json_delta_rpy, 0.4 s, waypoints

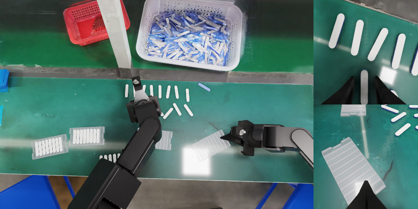R 464 -175 30, 19 72 -67, 97 -25 0, 0. L 609 87 13, 40 8 -91, 18 -98 -1, 29. Camera 354 59 896, 28 -3 -96, -10 -99 0

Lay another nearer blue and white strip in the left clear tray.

{"right": {"position": {"x": -0.2, "y": 0.0, "z": -0.2}, "rotation": {"roll": -0.1, "pitch": 0.1, "yaw": 0.1}}, "left": {"position": {"x": 0.5, "y": 0.5, "z": 2.1}, "rotation": {"roll": 0.0, "pitch": -0.2, "yaw": -0.1}, "grip": 0.05}}
